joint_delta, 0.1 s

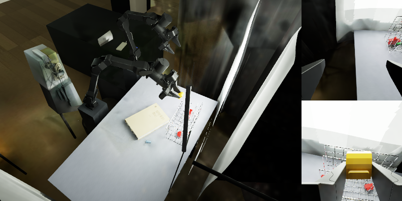R joints 25 111 98 -16 19 2, 537 -54 247, 88 7 -47, 14 -98 13, 27. L joints 1 70 75 -44 1 1, 352 255 291, 78 0 -63, 0 -100 0, 86. Camera 787 -735 1033, -35 54 -76, 84 53 0

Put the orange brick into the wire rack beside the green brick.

R495513480555501499473
